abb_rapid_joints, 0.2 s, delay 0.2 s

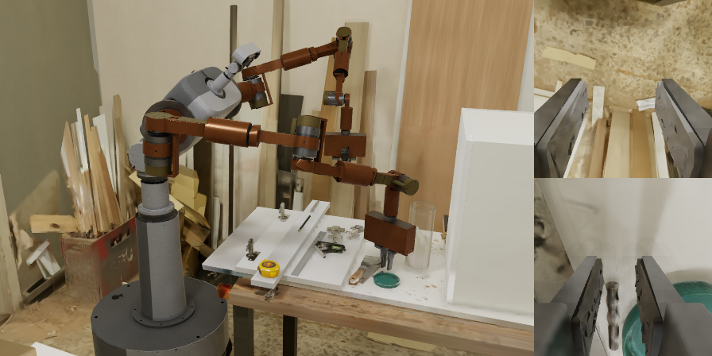R joints 42 77 -20 -39 103 74 -16, 885 -167 24, 0 -1 -100, 85 -52 1, 13. L joints 112 -47 -129 -115 -90 52 -4, 660 313 142, 0 0 -100, -98 -20 0, 29. Base. Camera 997 -1765 877, -28 90 -34, 95 30 0
T_ROB_R: MoveAbsJ [42.5,76.9,-20.2,-38.6,103.2,73.8,-16.5], vmax, fine, tool0;
T_ROB_R: g_MoveTo 13.3;
T_ROB_L: MoveAbsJ [112.1,-46.6,-129.2,-114.7,-89.8,51.6,-4.0], vmax, fine, tool0;
T_ROB_L: g_MoveTo 28.6;
Set_base [0.0,0.0,0.0];

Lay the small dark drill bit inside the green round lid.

T_ROB_R: MoveAbsJ [42.1,77.0,-20.2,-38.3,103.2,73.6,-16.6], vmax, fine, tool0;
T_ROB_R: g_MoveTo 13.2;
T_ROB_L: g_MoveTo 28.2;
